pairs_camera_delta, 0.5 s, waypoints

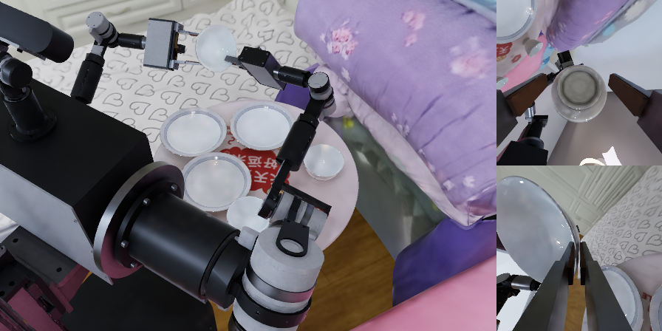R -52 -302 1301, -79 -32 53, 44 30 84, 5. L -144 -341 1332, 95 18 -25, 15 -98 -12, 74. Camera 1059, 0 -63 -78

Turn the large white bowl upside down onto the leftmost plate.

R: position x=-2 y=-2 z=+0 rotation rx=+0.1 ry=-0.3 rz=+0.2 grip=-5 | L: position x=+11 y=+1 z=-15 rotation rx=+0.4 ry=+0.3 rz=+0.3
